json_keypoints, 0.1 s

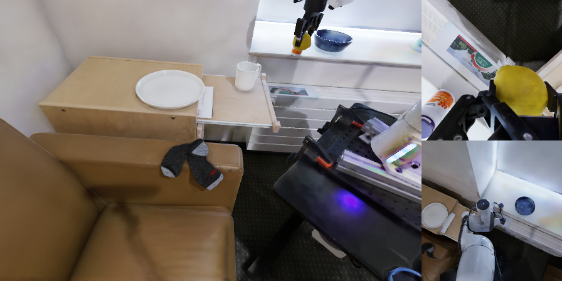R 465 -236 116, -3 -2 -100, 6 100 -2, 62. Camera 107 628 417, 48 -50 -72, -68 -73 5
{"arm": {"points": [468.6, -233.6, 236.3, 462.6, -277.1, 117.3, 467.6, -194.9, 115.5]}}

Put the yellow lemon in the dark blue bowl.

{"arm": {"points": [471.7, -276.1, 250.3, 470.2, -297.3, 130.3, 472.8, -255.1, 130.3]}}
